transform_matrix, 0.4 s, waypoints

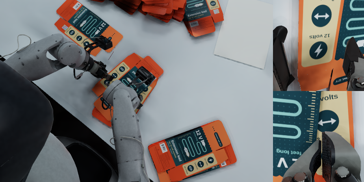R 397 -29 23, 26 -1 -96, -4 -100 0, 0. L 402 121 38, 24 -45 -86, -4 -89 46, 50. Camera 194 -196 1210, 19 15 -97, 62 -78 0
right matrix: 0.964 -0.044 0.264 0.397 -0.043 -0.999 -0.011 -0.029 0.264 -0.001 -0.965 0.023; gripper: 0.000
left matrix: 0.970 -0.035 0.242 0.402 0.081 -0.888 -0.453 0.121 0.231 0.459 -0.858 0.038; gripper: 0.050

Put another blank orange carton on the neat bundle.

right matrix: 0.963 -0.043 0.265 0.397 -0.042 -0.999 -0.011 -0.021 0.265 0.000 -0.964 0.021
left matrix: 0.971 -0.062 0.231 0.407 0.053 -0.886 -0.461 0.117 0.234 0.460 -0.857 0.038
